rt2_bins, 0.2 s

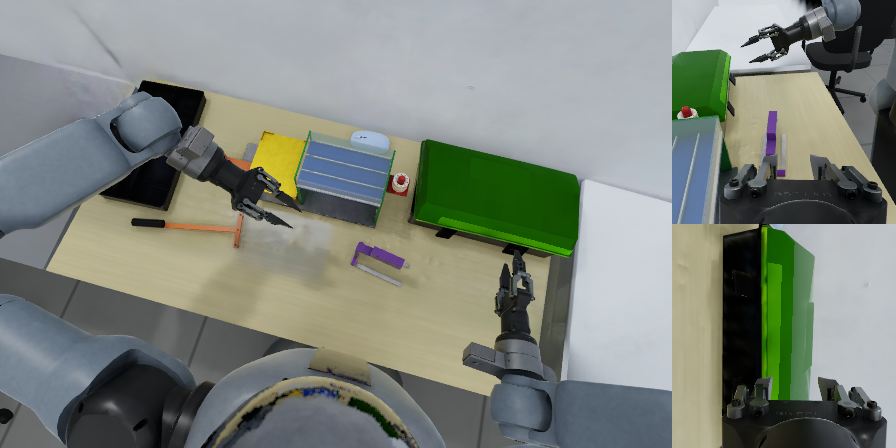R 385 -302 161, 94 1 -35, 35 1 94, 50. L 340 154 233, -14 -81 -57, -98 18 -1, 36. Camera 124 8 948, 30 8 -95, 25 -97 0

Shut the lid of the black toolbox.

1 128 128 128 128 128 128 132 128 128 128 128 128 128 167
